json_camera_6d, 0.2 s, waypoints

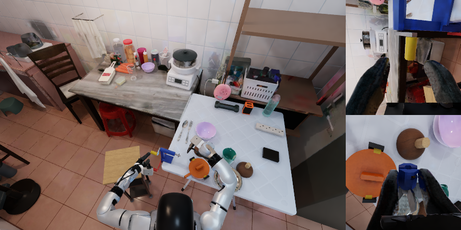R 175 213 934, 1 30 95, 70 -68 21, 24. L -147 259 972, 49 -40 77, -10 85 51, 46. Camera 1034, -2 -65 -76
{"right": {"position": [0.175, 0.213, 0.934], "rotation": [-0.715, -0.664, 0.219, 0.699, -0.685, 0.206], "gripper": 0.024}, "left": {"position": [-0.147, 0.259, 0.972], "rotation": [0.866, 0.329, -0.378, -0.102, 0.854, 0.510], "gripper": 0.046}}

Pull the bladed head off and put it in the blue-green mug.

{"right": {"position": [0.215, 0.198, 0.928], "rotation": [-0.489, -0.850, 0.198, 0.871, -0.462, 0.167], "gripper": 0.000}, "left": {"position": [-0.159, 0.265, 0.953], "rotation": [0.870, 0.317, -0.378, -0.101, 0.864, 0.493], "gripper": 0.046}}
